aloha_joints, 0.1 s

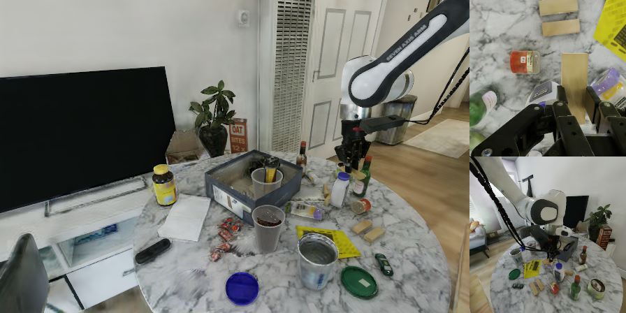R joints -42 13 26 -130 -6 133 9, 471 -138 193, -16 6 -99, 37 93 0, 25. Camera 263 606 579, 65 -62 -44, -70 -71 -3
[-0.738, 0.231, 0.447, -2.267, -0.111, 2.321, 0.157, 0.27]

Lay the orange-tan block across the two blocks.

[-0.751, 0.135, 0.466, -2.560, -0.094, 2.540, 0.069, 0.00]
